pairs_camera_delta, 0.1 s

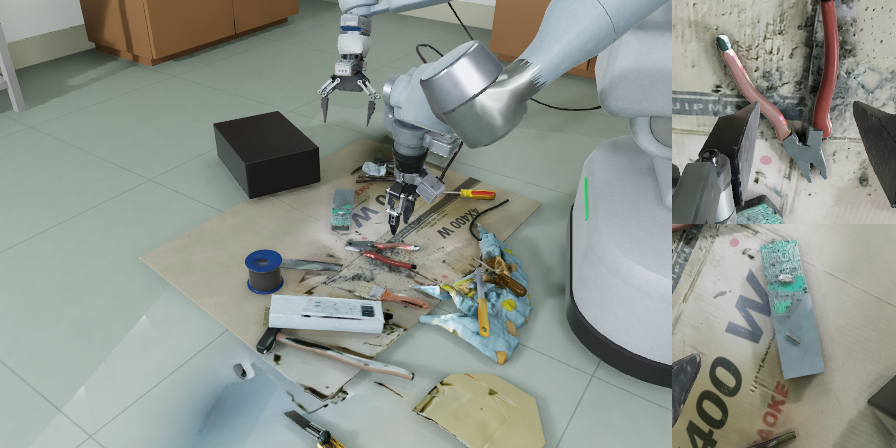R 24 -237 1427, -10 99 12, -97 -12 19, 101. L 135 3 1263, -4 79 62, -58 48 -66, 48. Camera 791, 0 -84 -55

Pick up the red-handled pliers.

R: position x=+0 y=+0 z=+0 | L: position x=-14 y=+27 z=+10 rotation rx=-0.9 ry=-1.2 rz=+2.8 grip=-22
